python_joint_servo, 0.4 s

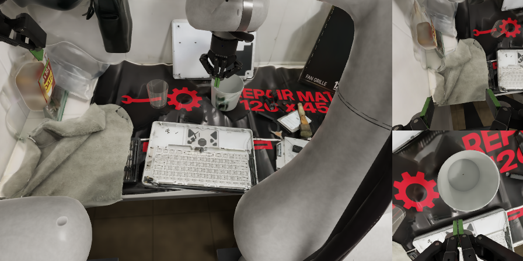R joints -1 12 5 -125 1 134 26, 540 -172 135, -6 3 -100, -37 -93 -1, 3. L joints 4 -62 5 -162 1 125 10, 345 269 371, 43 -1 -90, -2 -100 0, 87. Camera -125 -5 694, 64 -11 -76, -10 -99 6
right.servo_j([-0.016, 0.212, 0.095, -2.178, 0.019, 2.337, 0.459])
right.gripper.move(0.003)
left.servo_j([0.075, -1.078, 0.095, -2.820, 0.025, 2.186, 0.172])
left.gripper.move(0.087)

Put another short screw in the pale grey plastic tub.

right.servo_j([-0.044, 0.319, 0.057, -2.084, -0.006, 2.378, 0.445])
right.gripper.move(0.000)
